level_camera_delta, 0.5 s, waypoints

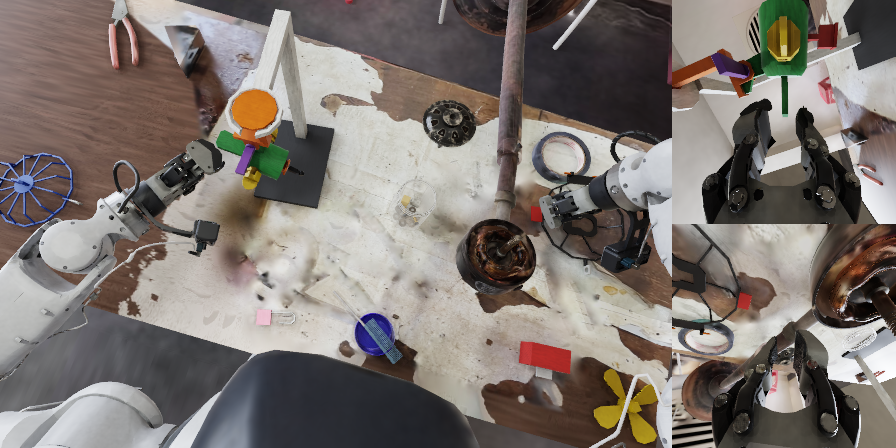R 397 665 212, -19 98 4, -94 -17 -30, 19. L -214 596 292, 71 17 69, -32 94 11, 26. Camera 833, 0 96 27, 100 0 0

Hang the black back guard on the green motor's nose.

R568612496497491478501 L504501505500500500501
